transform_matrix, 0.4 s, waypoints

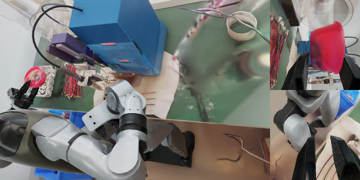R 60 -148 127, -28 62 -73, 75 62 23, 19. L 183 237 127, 85 -53 3, -5 -2 100, 35. Camera -3 -550 722, 23 47 -85, 11 -88 -46
right matrix: -0.597 0.751 -0.281 0.060 0.485 0.617 0.620 -0.148 0.639 0.234 -0.733 0.127; gripper: 0.019
left matrix: 0.524 -0.049 0.850 0.183 0.851 -0.020 -0.525 0.237 0.042 0.999 0.031 0.127; gripper: 0.035

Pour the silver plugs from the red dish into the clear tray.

right matrix: -0.597 0.751 -0.282 0.060 0.485 0.617 0.620 -0.148 0.640 0.233 -0.732 0.127; gripper: 0.020
left matrix: 0.443 -0.024 0.896 0.190 0.893 -0.084 -0.443 0.271 0.085 0.996 -0.016 0.121; gripper: 0.028
